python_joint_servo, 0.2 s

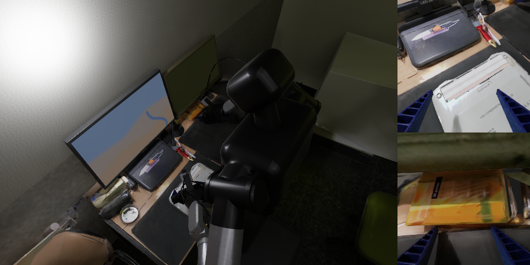R joints -42 -58 78 -76 30 28 33, 509 -344 18, 83 1 -56, 1 -100 -1, 82. L joints 24 56 -35 -144 -14 38 50, 242 142 127, 68 -39 -62, -50 -87 0, 102. Camera -100 503 1153, 37 -50 -79, -81 -59 -1
right.servo_j([-0.729, -1.010, 1.357, -1.326, 0.526, 0.484, 0.568])
right.gripper.move(0.082)
left.servo_j([0.425, 0.980, -0.618, -2.516, -0.237, 0.658, 0.876])
left.gripper.move(0.102)

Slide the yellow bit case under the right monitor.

right.servo_j([-0.734, -1.004, 1.354, -1.304, 0.529, 0.467, 0.570])
right.gripper.move(0.083)
left.gripper.move(0.103)
